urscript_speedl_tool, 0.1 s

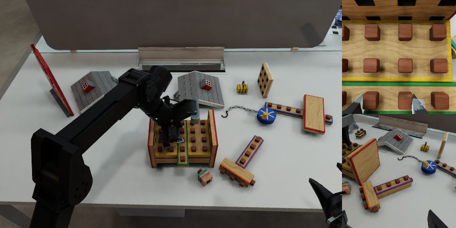R 306 486 234, -42 31 85, 90 1 44, 75. L 6 607 433, 50 87 0, -1 0 -100, 45. Camera 701, -3 77 64, 100 3 0

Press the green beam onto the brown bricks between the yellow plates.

speedl(in_tool([0.000, 0.000, 0.000, 0.00, 0.00, 0.00]), a=5) # right
rq_move(37) # right
speedl(in_tool([0.120, -0.021, -0.096, 0.14, 0.46, 0.15]), a=5) # left
rq_move(255) # left
